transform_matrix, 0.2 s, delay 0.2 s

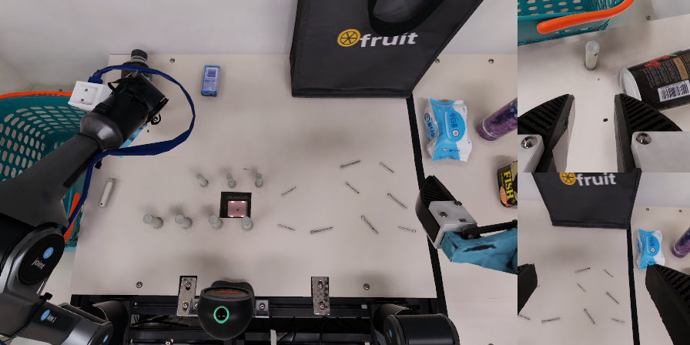R 199 -282 332, 77 2 -64, 4 -100 2, 96. L 405 277 75, 24 49 -84, 96 -26 12, 33. Camera 107 -24 691, 29 1 -96, 1 -100 -1
right matrix: 0.636 0.040 0.770 0.199 0.043 -0.999 0.017 -0.282 0.770 0.022 -0.637 0.332; gripper: 0.096
left matrix: 0.159 0.959 0.236 0.405 0.834 -0.258 0.487 0.277 0.528 0.120 -0.841 0.075; gripper: 0.033

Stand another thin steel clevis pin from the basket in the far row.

right matrix: 0.636 0.040 0.771 0.199 0.043 -0.999 0.016 -0.282 0.771 0.023 -0.637 0.332
left matrix: 0.189 0.962 0.198 0.408 0.836 -0.264 0.482 0.289 0.516 0.074 -0.853 0.071
